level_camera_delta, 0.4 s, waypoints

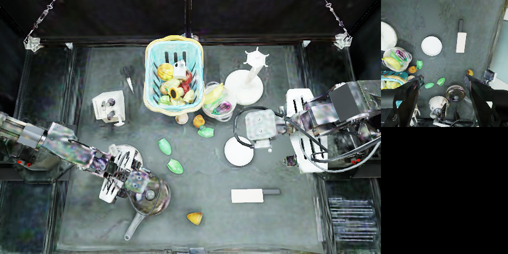R 202 556 144, -9 100 0, 5 0 -100, 61. L -156 813 94, 41 90 -17, 38 0 93, 49. Camera 910, 1 95 31, 100 -1 0

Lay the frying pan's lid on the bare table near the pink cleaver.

R500500500500500500500 L527522470500501500499
